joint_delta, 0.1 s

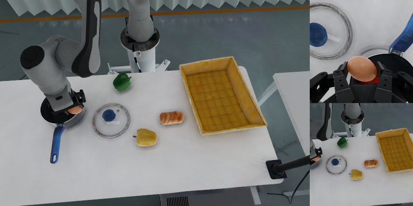R joints -31 22 -1 -113 0 135 -96, 517 -333 127, 0 -1 -100, 32 -95 1, 52. Camera 926 -50 882, -45 6 -89, 14 99 0

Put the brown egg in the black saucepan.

R483508498521503487468460
